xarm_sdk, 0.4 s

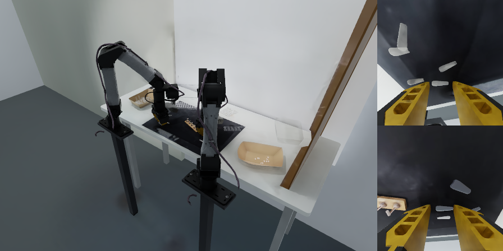R 250 -105 14, -2 -1 -100, -11 -99 2, 39. L 188 155 16, 0 1 -100, -30 -95 -1, 40. Camera -539 -682 777, 61 54 -58, 66 -75 -1
right.set_servo_cartesian([249.7, -105.0, 14.4, 179.1, 1.0, -6.2])
right.set_gripper_position(356)
left.set_servo_cartesian([187.6, 155.2, 15.6, -179.3, 0.4, -17.7])
left.set_gripper_position(360)

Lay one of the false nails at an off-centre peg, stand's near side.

right.set_servo_cartesian([242.6, -110.8, 9.1, 178.2, 1.9, -6.0])
right.set_gripper_position(354)
left.set_servo_cartesian([184.2, 156.8, 9.6, -178.9, 1.8, -17.8])
left.set_gripper_position(356)
